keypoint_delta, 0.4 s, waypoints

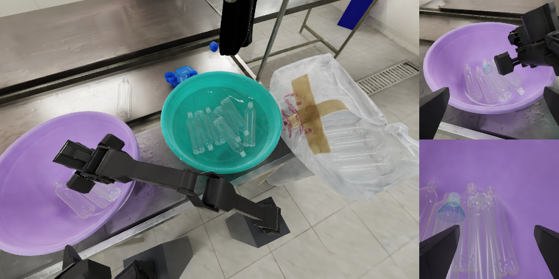R -395 536 211, -67 63 38, 44 -7 89, 69. L -276 342 -62, -57 44 69, 77 1 63, 86. Camera 716, 0 88 48, 100 0 0

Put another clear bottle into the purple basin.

R542443534495492451471506470 L500500500500500500500499500
